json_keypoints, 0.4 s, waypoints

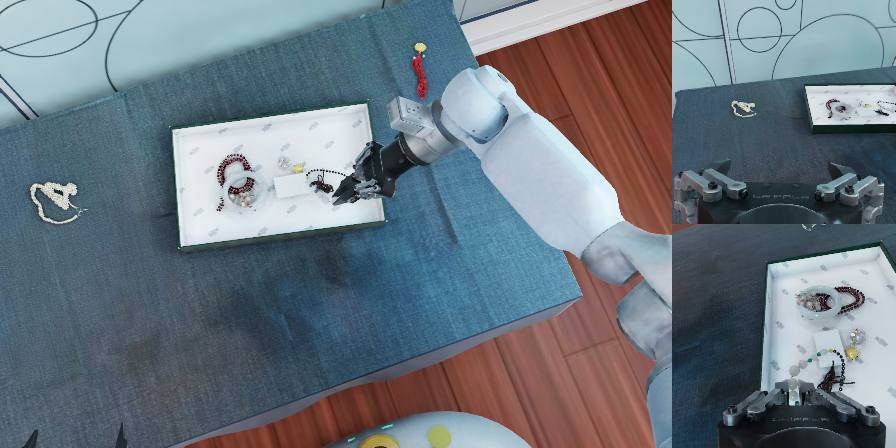R 529 -80 50, 1 68 -73, 96 -22 -19, 12. L 302 339 238, 79 -19 -59, -26 -97 -2, 104. Camera 182 46 1187, 26 -9 -96, -34 -94 0
{"right": {"points": [528.2, -161.6, 138.3, 514.1, -76.4, 53.4, 544.4, -83.4, 47.3]}, "left": {"points": [207.7, 362.2, 308.7, 286.2, 279.1, 236.9, 317.9, 398.6, 239.8]}}

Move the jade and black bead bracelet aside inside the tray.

{"right": {"points": [550.3, -168.9, 147.6, 548.7, -82.9, 62.9, 572.6, -91.3, 57.9]}}
